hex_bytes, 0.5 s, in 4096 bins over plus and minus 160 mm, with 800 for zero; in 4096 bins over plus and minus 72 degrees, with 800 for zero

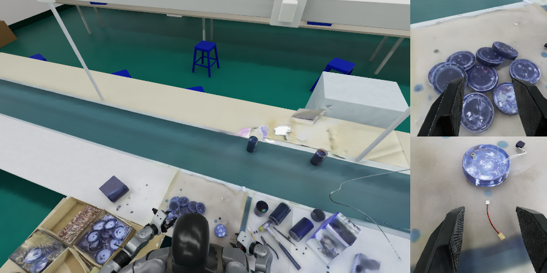R 118 1066 223, -66 58 48, 59 1 81, 46. L -186 963 310, 57 47 67, 76 0 -65, 43. Camera 1101, -2 76 65, 100 3 0

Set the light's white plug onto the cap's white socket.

8008008008008008007527FC804803800800800792
